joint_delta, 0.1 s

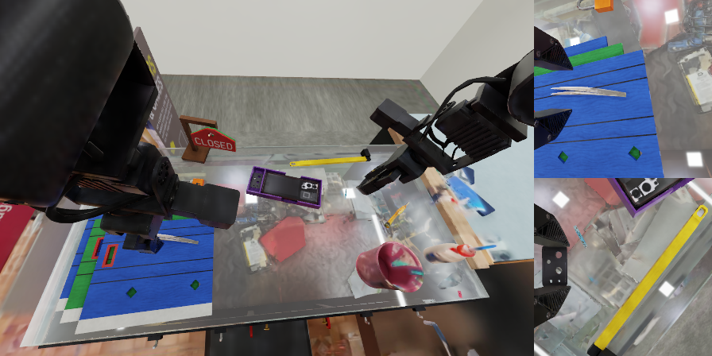R joints 63 -112 -58 -114 -97 64 -4, 392 -298 211, 13 11 -99, 66 -75 0, 45. L joints 43 148 50 -141 89 66 -12, 280 203 262, 4 21 -98, -99 15 0, 45. Camera 164 26 656, 50 -10 -86, -8 -99 7

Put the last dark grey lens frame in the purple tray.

R504458491500481494493489 L500500500500500500500499
